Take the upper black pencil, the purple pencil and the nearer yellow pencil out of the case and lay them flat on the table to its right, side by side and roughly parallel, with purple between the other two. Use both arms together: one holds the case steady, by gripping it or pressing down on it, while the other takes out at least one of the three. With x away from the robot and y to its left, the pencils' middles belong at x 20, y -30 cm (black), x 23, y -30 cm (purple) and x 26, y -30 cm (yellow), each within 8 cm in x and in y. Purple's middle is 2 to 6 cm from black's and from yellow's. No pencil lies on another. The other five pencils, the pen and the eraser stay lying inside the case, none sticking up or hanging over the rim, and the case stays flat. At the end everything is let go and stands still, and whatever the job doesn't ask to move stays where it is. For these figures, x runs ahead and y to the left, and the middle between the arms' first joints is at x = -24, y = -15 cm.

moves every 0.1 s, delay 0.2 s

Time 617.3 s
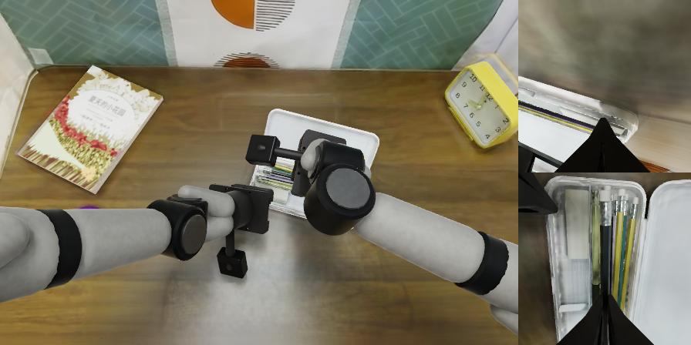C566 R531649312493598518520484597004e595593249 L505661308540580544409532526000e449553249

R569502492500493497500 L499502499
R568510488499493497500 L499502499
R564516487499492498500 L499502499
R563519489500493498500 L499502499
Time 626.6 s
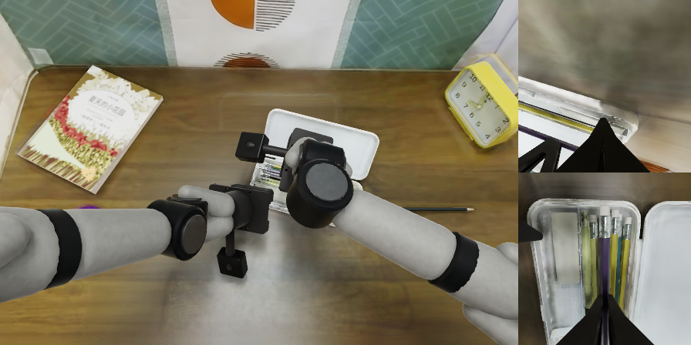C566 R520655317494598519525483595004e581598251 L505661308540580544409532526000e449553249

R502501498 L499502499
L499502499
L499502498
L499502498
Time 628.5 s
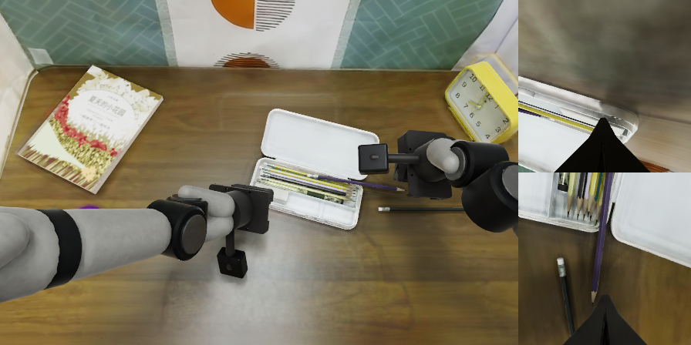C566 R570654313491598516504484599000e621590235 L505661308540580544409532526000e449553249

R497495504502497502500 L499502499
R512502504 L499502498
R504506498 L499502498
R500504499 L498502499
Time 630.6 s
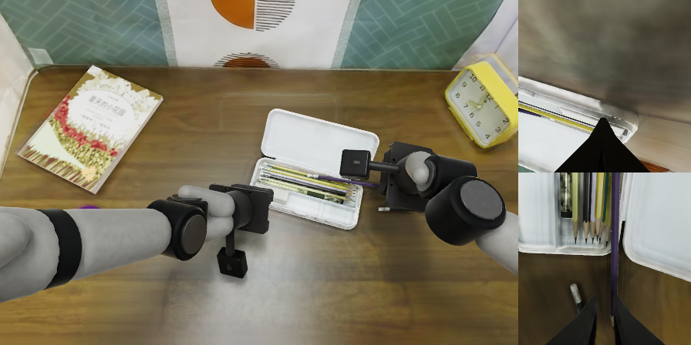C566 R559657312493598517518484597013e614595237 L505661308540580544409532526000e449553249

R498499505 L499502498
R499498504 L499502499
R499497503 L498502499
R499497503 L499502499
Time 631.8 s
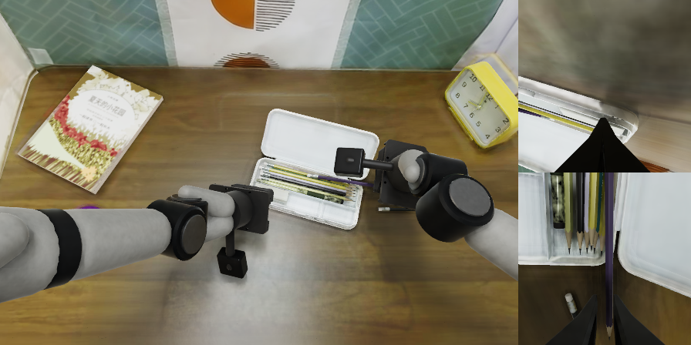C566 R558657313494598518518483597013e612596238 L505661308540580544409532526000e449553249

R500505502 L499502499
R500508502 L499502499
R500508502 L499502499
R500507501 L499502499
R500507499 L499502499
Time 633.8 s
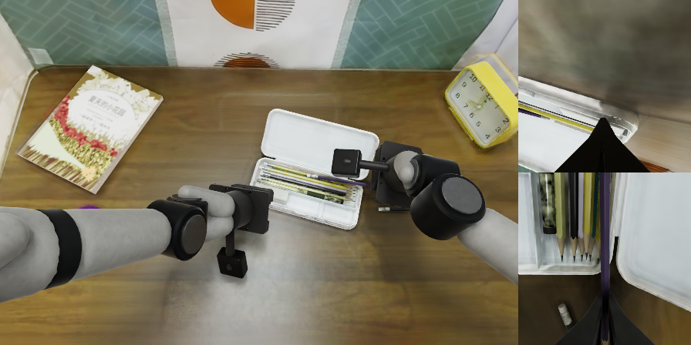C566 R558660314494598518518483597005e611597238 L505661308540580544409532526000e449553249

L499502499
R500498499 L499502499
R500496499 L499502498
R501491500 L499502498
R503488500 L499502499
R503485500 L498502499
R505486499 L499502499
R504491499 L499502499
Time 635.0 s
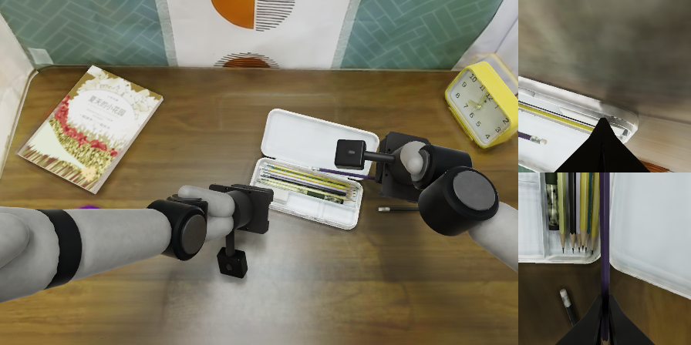C566 R558653314493598519518482597005e613595239 L505661308540580544409532526000e449553249

R501501498 L499502499
L498502499
L499502499
L499502499
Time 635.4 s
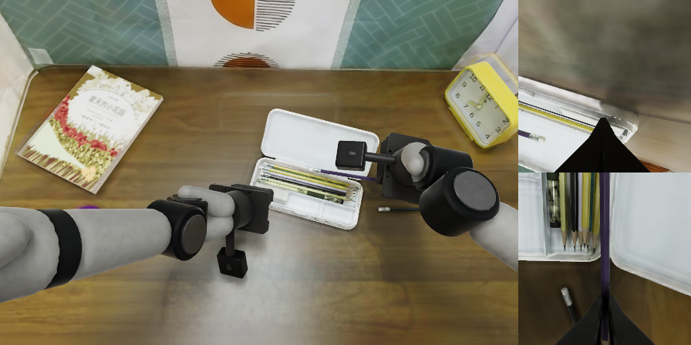C566 R558654314494598519518483597005e613594239 L505661308540580544409532526000e449553249

L499502498
R506496500 L499502498
R511492500 L498502499
R528491500500497501500 L498502499
R542491502501494502500 L499502499
R556503499500493502500 L498502499
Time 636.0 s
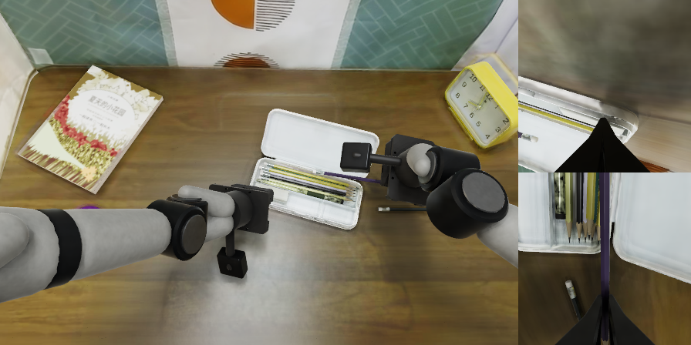C566 R562651313491598518516484597005e617592236 L505661308540580544409532526000e449553249

R558516493499491503500 L498502499
R551525493499492502500 L499502499
R541528494499493502500 L499502499
R524529495499496502500 L499502498
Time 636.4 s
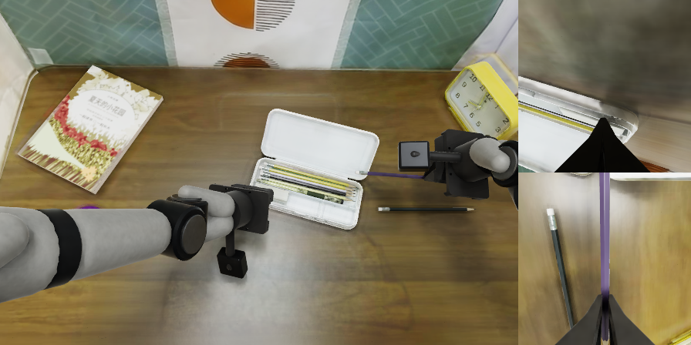C566 R585653314485597517503483598005e628589226 L505661308540580544409532526000e449553249

R516529496 L499502498
R507520500 L498502499
R503513501 L498502499
R499506503 L499502499
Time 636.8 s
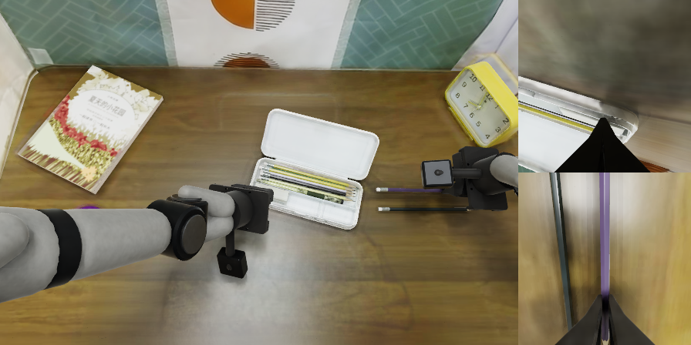C566 R591663312484598515502485599005e630590223 L505661308540580544409532526000e449553249

R499503502 L499502499
R500502502 L499502499
R500502502 L499502499
R500502502 L499502499
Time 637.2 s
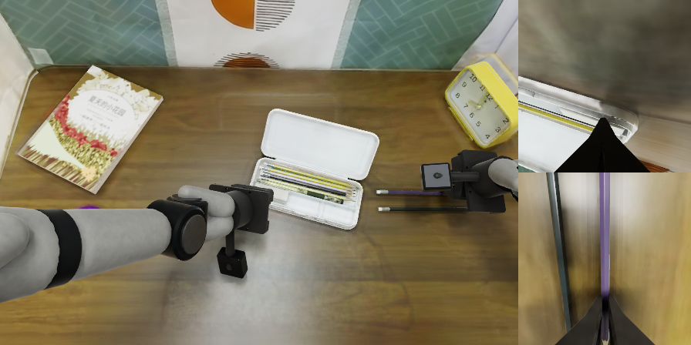C566 R591664312484597515501485599005e629591223 L505661308540580544409532526000e449553249

R500502502 L499502499
L499502498
L499502498
L499502499
L498502499
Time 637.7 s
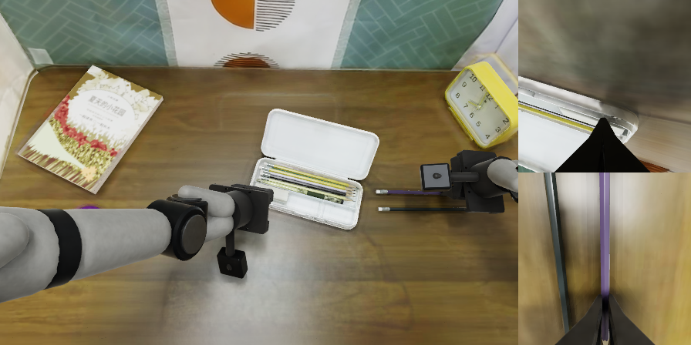C566 R591664312484597516501484599005e629591223 L505661308540580544409532526000e449553249

L498502499
R500500500500499500518 L499502499
R500500500500499500518 L499502499
R500500500500500500512 L499502499
L499502499
L499502498
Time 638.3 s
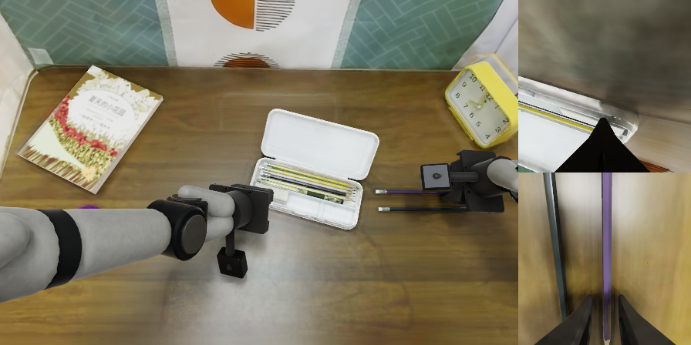C566 R591664312483597516501484599022e629591223 L505661308540580544409532526000e449553249

L499502498
L499502499
R499492500 L498502499
R498485500 L499502499
R484474500500501500500 L499502499
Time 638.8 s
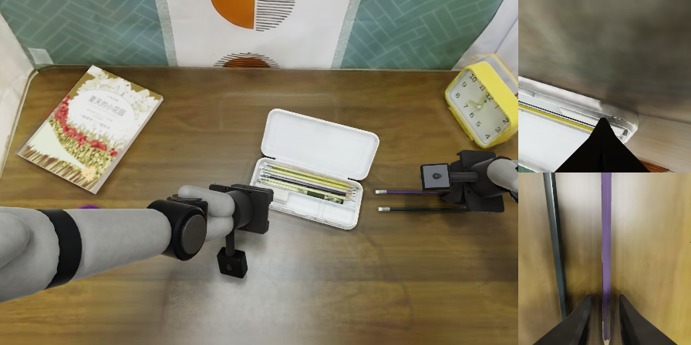C566 R590663313483597516501484599022e629590223 L505661308540580544409532526000e449553249

R474468499499503499500 L499502499
R453469500500504498495 L499502499
R442476501500506498495 L499502498
R431481502500505500492 L499502498
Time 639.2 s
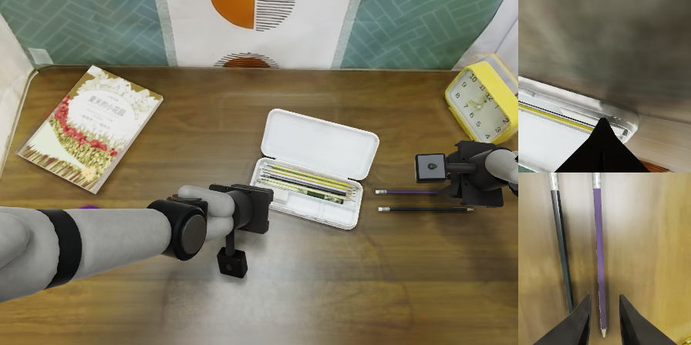C566 R579653312488598517508484598019e625590229 L505661308540580544409532526000e449553249

R433482505501506499494 L499502499
R434488506501507499500 L498502499
R432492505500506499500 L498502499
R433497506500506499500 L499502499
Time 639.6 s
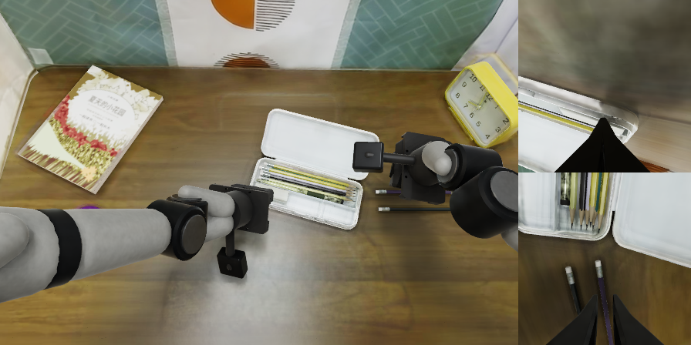C566 R556650313491598518516484597012e613593239 L505661308540580544409532526000e449553249

R433499506500506499500 L499502499
R442505507500504500500 L499502499
R449509507501502500500 L499502498
R466515507 L499502498
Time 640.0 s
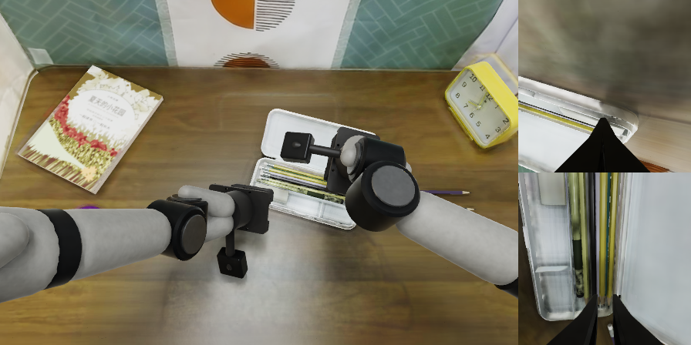C566 R530652316495598518525483595012e591595250 L505661308540580544409532526000e449553249

R476520504 L499502499
R488518502 L498502499
R496512503 L498502499
R498505501 L499502499
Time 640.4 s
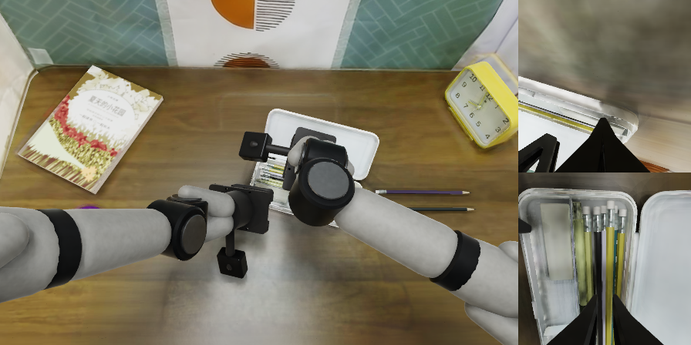C566 R522659318496598519526483595012e580598251 L505661308540580544409532526000e449553249

R499502500 L499502499
R499501500 L499502499
L499502499
L499502499
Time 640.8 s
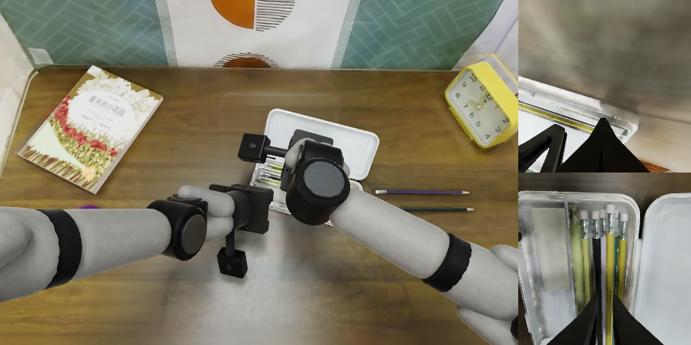C566 R522659318496598519525483595012e579599251 L505661308540580544409532526000e449553249

L499502498
L499502498
L499502499
R501502502 L498502499
R501504504 L499502499
R501506503 L499502499
R499506502 L499502499
R498505501 L499502499
R499504500 L499502499
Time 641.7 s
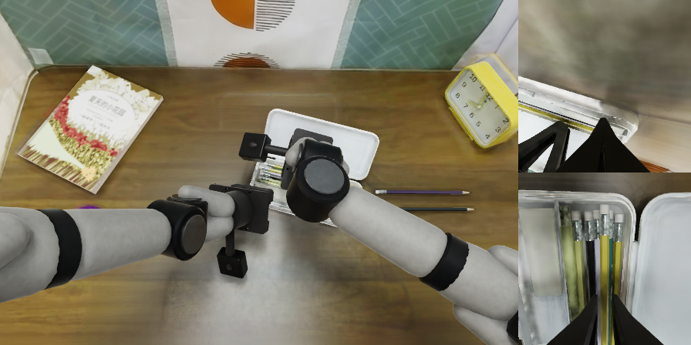C566 R522661320496598519525483595012e578599251 L505661308540580544409532526000e449553249

L499502498
L499502498
L499502499
L498502499
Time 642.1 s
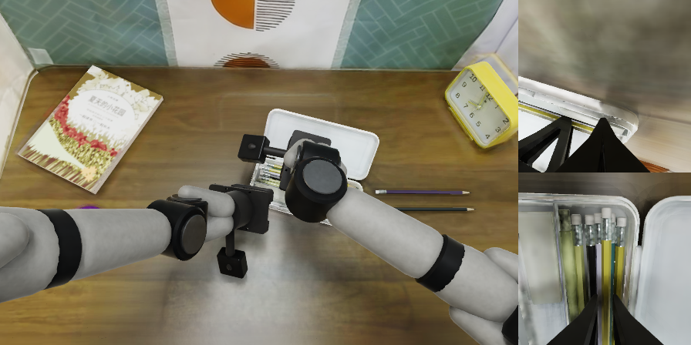C566 R522662320496598519525483595012e578600250 L505661308540580544409532526000e449553249

L499502499
L499502499
L499502499
L499502498
R500500501500500500495 L499502498
R500500500500500500495 L499502499
R500500500500500500495 L498502499
R500500500500500500495 L499502499
L499502499
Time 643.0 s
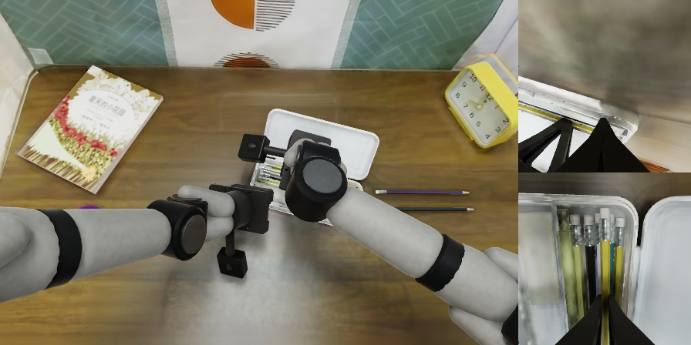C566 R522662320495598519525483595004e578600250 L505661308540580544409532526000e449553249

L499502499
L499502499
R500498500500500500506 L499502498
R500496499 L499502499
R502492499 L498502499
R502488499 L499502499
R503485499 L499502498
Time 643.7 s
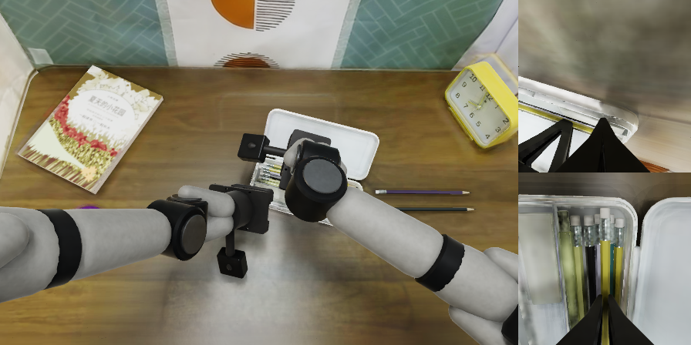C566 R521660320495598519526483595004e578599251 L505661308540580544409532526000e449553249

R504485499 L499502498
R503491499 L499502499
R502498499 L498502499
R502501498 L498502499
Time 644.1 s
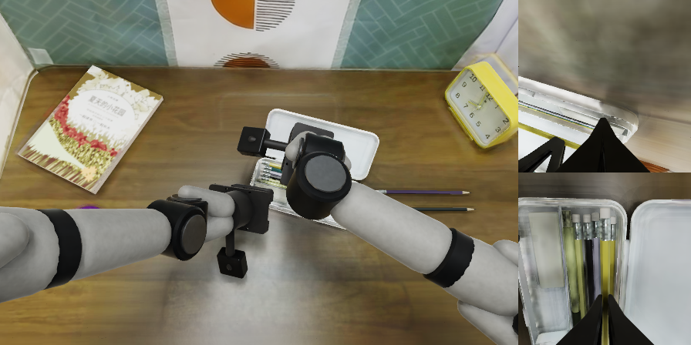C566 R522655320495598520525482595004e579597252 L505661308540580544409532526000e449553249

R502501497 L499502499
R502501497 L499502499
R501501498 L499502499
R500500499 L499502498
L499502498
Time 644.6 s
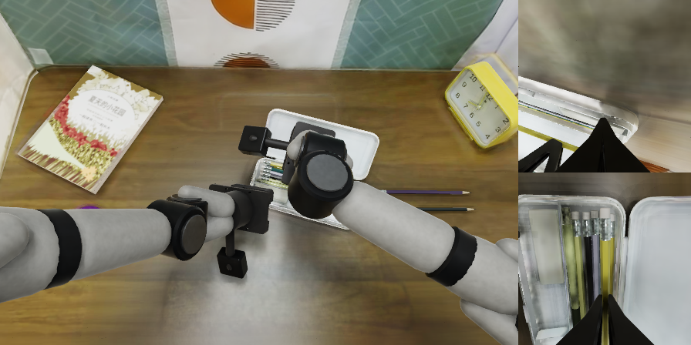C566 R522656320495598519525483595004e581596252 L505661308540580544409532526000e449553249

L499502499
L498502499
L499502499
L499502499
R503493497 L499496500
R504486495 L499490500
R515473491500499500500 L496481498
R525464486500497500500 L496472497
R542464485501495500500 L493466496
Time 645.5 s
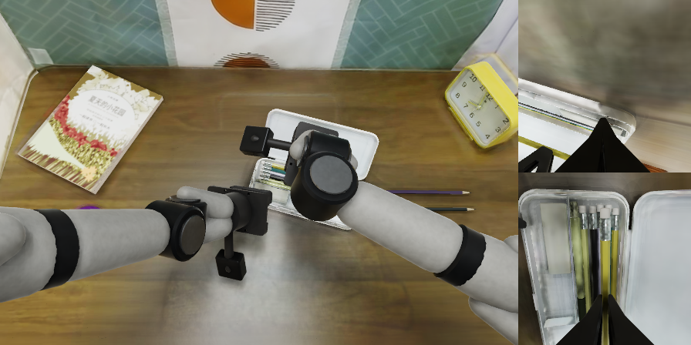C566 R525648315494598518524484596004e589592252 L504658305539582542408532524000e447549247

R555469485501494499500 L491466494
R565483487500494498500 L491469493
R568492491500494499500 L493472494
R568506498500494500500 L495477496
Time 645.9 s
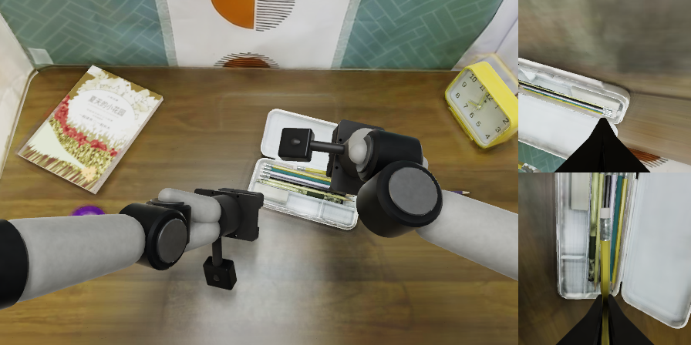C566 R544636310492598518514483598004e608586246 L499649300539582542408532523000e443542241

R567522500499493499500e544496463 L497481497e490492484
R558537509499494499500e528501471 L499485499e491496486
R549541517500494499500 L500488500
R533544519500496500500 L501492502
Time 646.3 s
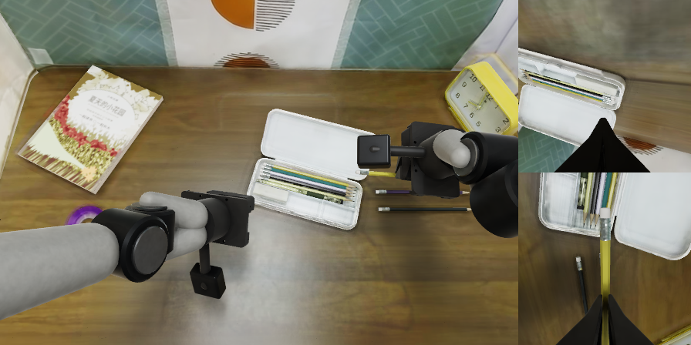C566 R566641311490598517505483598004e622585237 L497644298539581543408532524000e441538237

R521545515499497500500 L502494503
R510537513 L502495503
R501528512 L502495503
R498519509 L502495503e495503495
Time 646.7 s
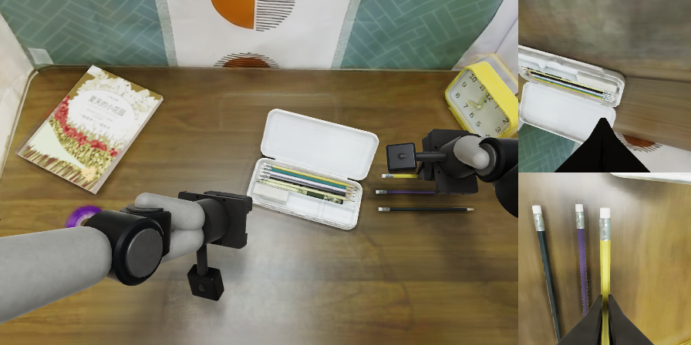C566 R578659318491598515500485599004e623589233 L497643298539581543408532523000e439538235

R499513507 L502495503e495504494
R498507504 L502496503
R499502504 L501498501
R499500503
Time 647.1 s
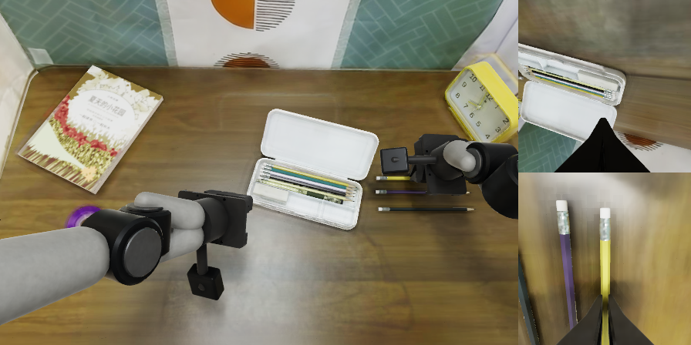C566 R578664320490598515500485599004e621592234 L497642298539581543408532524000e438538234

R500500503
R500501503
R499500503
hold
hold
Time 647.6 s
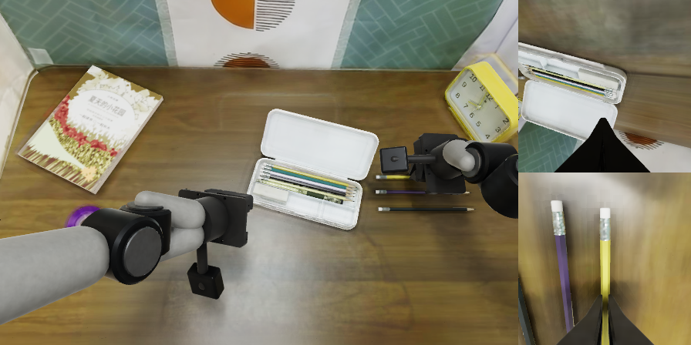C566 R578664320490598516500484599004e620592234 L497642298539581543408531525000e438538234

hold
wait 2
R500500500500500500516
R500500500500500500516
R500500500500500500510
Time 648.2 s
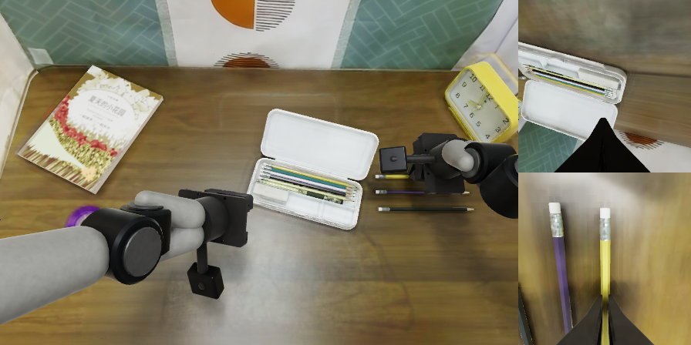C566 R577664320490598516500484599009e620593234 L497642298539581543408531525000e438538234

hold
hold
hold
R500494500
